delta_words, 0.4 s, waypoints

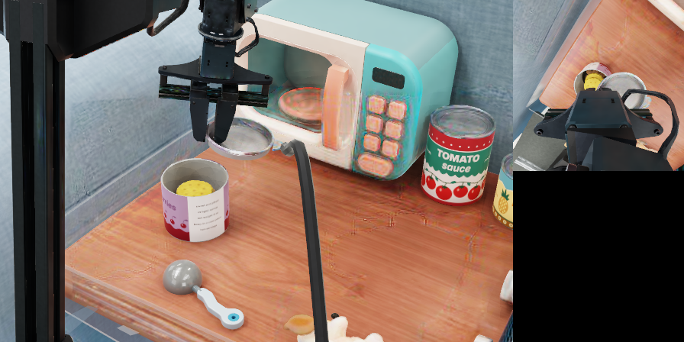R -43 389 637, -12 99 -2, 99 12 4, 8. Camera 495, 0 57 82, 100 0 0

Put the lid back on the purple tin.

R left 40 up 2 near 13 tipaway 1 ccw 3 tipleft 2 close 8
